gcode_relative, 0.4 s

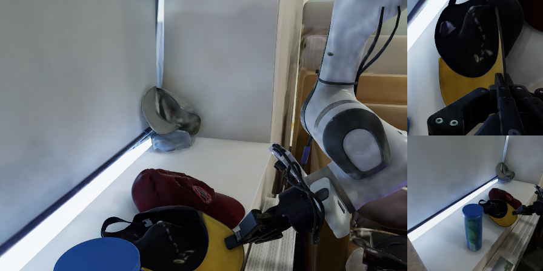R 449 -13 42, 81 22 -54, -23 -73 -64, 2. Camera 313 509 420, 33 -89 -30, -94 -35 0

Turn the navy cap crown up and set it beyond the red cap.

G91 G1 X-1.7 Y4.5 Z37.3 A0.0 B0.0 C0.0 S0.0
